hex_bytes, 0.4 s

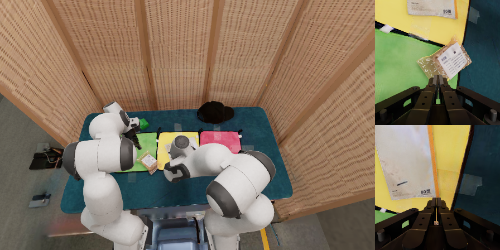R -55 1098 459, -13 98 16, 19 18 -96, 1. L -286 1097 537, 36 87 -33, 21 -42 -89, 1. Camera 1208, 1 84 54, 100 -2 0

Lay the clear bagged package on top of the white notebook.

52482B84C832780489FFB7957D085D9197B04EDFEB
